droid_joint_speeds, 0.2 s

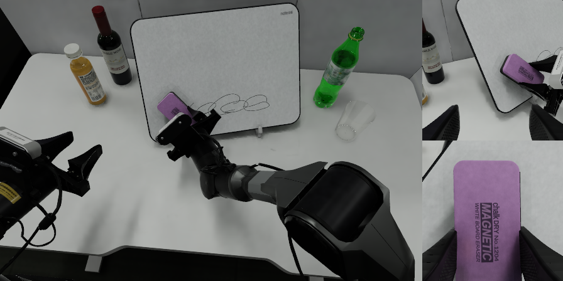R joints 52 125 -64 33 -39 -51, 404 71 107, 82 48 -32, 58 -67 47, 47. L joints -21 39 -13 -13 -4 13, 244 219 230, 89 -32 -33, -34 -94 1, 57. Camera 7 -38 685, 51 6 -86, 11 -99 0

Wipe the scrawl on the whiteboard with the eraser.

[-0.17, -0.12, 0.25, -0.31, -0.08, 0.23, 0.99, 0.00, 0.00, 0.00, 0.00, 0.00, 0.00, 0.43]
